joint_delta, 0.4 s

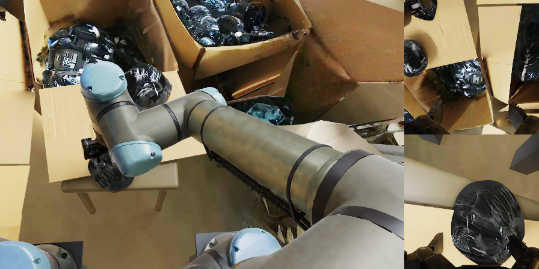R joints 116 -92 133 -131 -91 9, 283 64 268, -1 -1 -100, -31 95 0, 87. L joints 72 -126 112 -104 -83 -14, 377 267 621, 47 -2 -88, 3 100 -1, 87. Camera -26 11 1000, 44 -21 -87, -8 -98 20

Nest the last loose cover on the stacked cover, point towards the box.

R512490507538504482501
